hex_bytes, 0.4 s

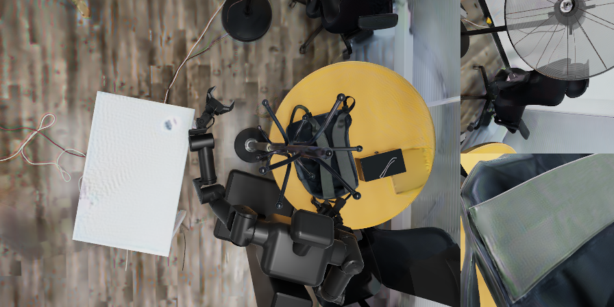R 545 1695 -327, -13 87 47, 90 31 -32, 85. L 6 1471 256, 58 25 78, 80 0 -60, 107. Camera 1746, 2 100 -3, 100 -2 0

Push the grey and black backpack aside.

A826779B47858E485434A800800800800800800000
